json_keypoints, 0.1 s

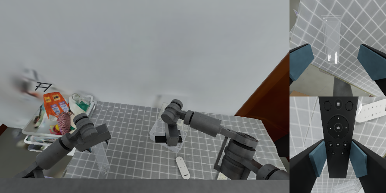R 409 -134 119, -7 0 -100, -100 -2 7, 37. L 364 244 133, 6 4 -100, 48 -88 0, 82. Base. Camera 73 -2 851, 66 0 -75, 1 -100 0
{"right": {"points": [416.8, -133.4, 238.8, 437.0, -133.3, 117.1, 380.5, -134.2, 120.9]}, "left": {"points": [356.2, 239.7, 253.1, 388.4, 199.7, 133.3, 339.6, 289.0, 133.6]}, "base": [0.0, 0.0, 0.000]}

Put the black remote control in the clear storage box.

{"right": {"points": [432.4, -136.8, 236.6, 449.6, -141.2, 115.8, 404.5, -132.5, 117.8]}, "left": {"points": [356.3, 239.9, 253.3, 388.5, 200.0, 133.6, 339.9, 289.0, 133.7]}, "base": [-0.1, 0.0, 0.000]}
